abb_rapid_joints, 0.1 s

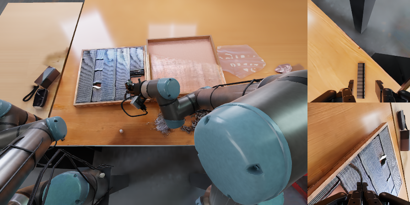R joints 115 -67 129 -192 -67 65, 428 154 98, 37 60 -71, 37 60 70, 3. L joints 106 -103 148 -135 -90 -26, 231 515 47, 0 0 -100, -68 73 0, 42. Camera 48 24 787, 42 1 -91, -1 -100 -2
T_ROB_R: MoveAbsJ [115.5,-66.9,128.7,-191.7,-67.4,65.5], vmax, fine, tool0;
T_ROB_R: g_MoveTo 3.4;
T_ROB_L: MoveAbsJ [106.2,-102.9,148.3,-135.2,-90.2,-26.4], vmax, fine, tool0;
T_ROB_L: g_MoveTo 42.1;

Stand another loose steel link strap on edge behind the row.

T_ROB_R: g_MoveTo 0.0;
T_ROB_L: MoveAbsJ [106.1,-102.8,148.4,-135.3,-90.3,-26.5], vmax, fine, tool0;
T_ROB_L: g_MoveTo 40.6;
